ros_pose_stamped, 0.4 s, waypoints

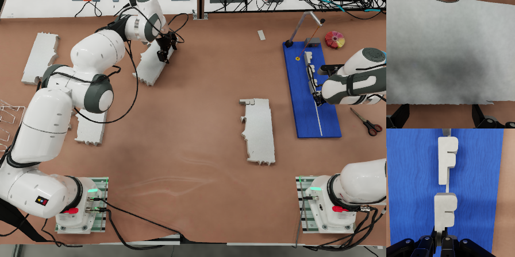R 391 -543 65, 0 0 -100, 2 -100 0, 10. L 698 151 19, -6 -18 -98, 90 -43 3, 88. Camera -64 18 1047, 33 2 -94, -1 -100 -2
right_pose: {position: {x: 0.3914, y: -0.5431, z: 0.0654}, orientation: {x: 1.000, y: 0.009, z: -0.002, w: 0.001}}
right_gripper: {position: 0.0099}
left_pose: {position: {x: 0.6983, y: 0.1511, z: 0.0193}, orientation: {x: 0.843, y: 0.530, z: -0.072, w: 0.060}}
left_gripper: {position: 0.0882}

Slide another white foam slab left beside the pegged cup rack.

right_pose: {position: {x: 0.3914, y: -0.5429, z: 0.0654}, orientation: {x: 1.000, y: 0.009, z: -0.002, w: 0.001}}
right_gripper: {position: 0.0005}
left_pose: {position: {x: 0.7416, y: 0.2458, z: 0.0102}, orientation: {x: 0.759, y: 0.647, z: -0.053, w: 0.041}}
